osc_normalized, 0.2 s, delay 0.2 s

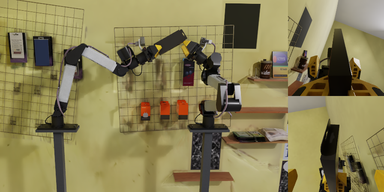R 75 -269 631, 23 77 59, 96 -8 -27, 93. L 77 -135 615, 7 -87 49, -93 12 34, 11. Camera -1370 -4 667, 98 -4 -21, -3 -100 1

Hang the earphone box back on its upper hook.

[0.011, 0.017, 0.027, -0.006, 0.001, -0.005, -1.00, 0.003, 0.000, 0.001, -0.039, 0.543, -0.314, 0.93]
